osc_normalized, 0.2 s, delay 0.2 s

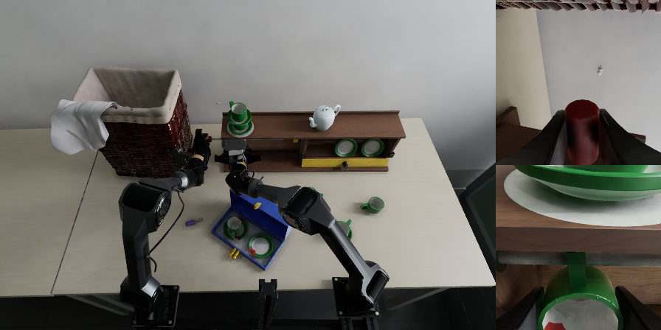R 510 40 115, 93 -4 -37, -4 -100 0, 51. L 527 162 150, 95 -9 -31, 31 -2 95, 23. Camera -158 4 998, 55 0 -83, -3 -100 -3

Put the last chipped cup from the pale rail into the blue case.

[-0.018, -0.134, 0.011, 0.000, 0.000, 0.000, 0.14, 0.000, 0.002, 0.000, -0.008, 0.000, 0.008, 0.76]
